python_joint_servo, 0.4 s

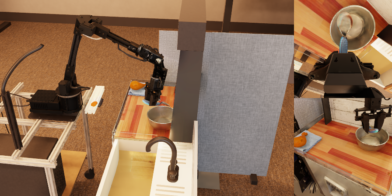R joints -6 19 5 -8 76 -41, 322 -52 102, -16 -12 -98, 60 -80 0, 22. Camera 433 -1088 761, -10 84 -53, 99 12 0
arm.servo_j([-0.096, 0.328, 0.092, -0.145, 1.325, -0.709])
arm.gripper.move(0.022)

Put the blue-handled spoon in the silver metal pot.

arm.servo_j([-0.144, 0.373, 0.007, -0.172, 1.374, -0.728])
arm.gripper.move(0.000)
